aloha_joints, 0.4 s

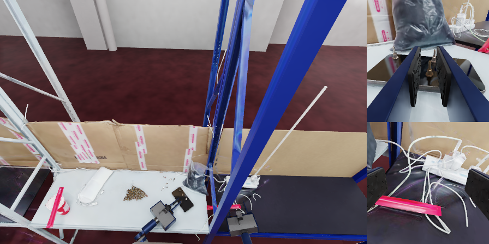R joints -138 69 119 -144 33 34 -15, 388 -400 127, 93 -1 -37, 10 -96 27, 86. L joints -73 -101 133 -83 35 -5 -16, 433 -48 48, 68 -72 -12, -72 -69 2, 16. Camera -43 -56 1281, 70 -1 -71, 1 -100 2
[-1.280, -1.759, 2.325, -1.445, 0.613, -0.093, -0.288, 0.18, -2.407, 1.213, 2.085, -2.521, 0.576, 0.586, -0.255, 1.00]

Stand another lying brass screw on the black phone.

[-1.485, -1.568, 2.592, -1.713, 0.443, 0.538, -0.434, 0.17, -2.407, 1.213, 2.085, -2.521, 0.576, 0.586, -0.255, 1.00]
